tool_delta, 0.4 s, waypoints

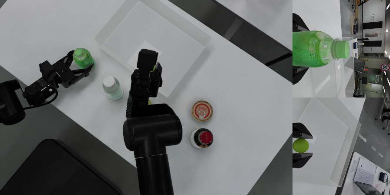R 17 850 251, 19 68 71, 97 -3 -23, 29. L -219 968 315, 72 26 65, 67 0 -74, 61. Camera 1027, 0 98 18, 100 0 0

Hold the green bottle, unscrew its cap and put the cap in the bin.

R474546549475502528471 L499501500500500500459
